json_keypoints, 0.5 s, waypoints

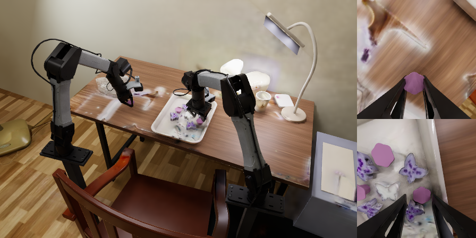R 345 -108 44, 17 -7 -98, -35 -94 1, 49. L 360 255 35, 18 -31 -93, -83 -56 3, 32. Camera -608 -261 872, 72 20 -66, 27 -96 2
{"right": {"points": [324.5, -99.5, 162.1, 356.7, -75.6, 43.8, 332.4, -140.3, 44.4]}, "left": {"points": [338.5, 292.4, 147.2, 338.9, 240.2, 36.1, 381.9, 269.3, 34.7]}}

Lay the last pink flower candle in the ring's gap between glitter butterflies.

{"right": {"points": [321.3, -140.7, 257.4, 358.4, -99.3, 142.0, 334.2, -185.4, 138.1]}, "left": {"points": [333.6, 228.6, 214.5, 331.6, 175.0, 105.1, 370.8, 188.3, 105.7]}}
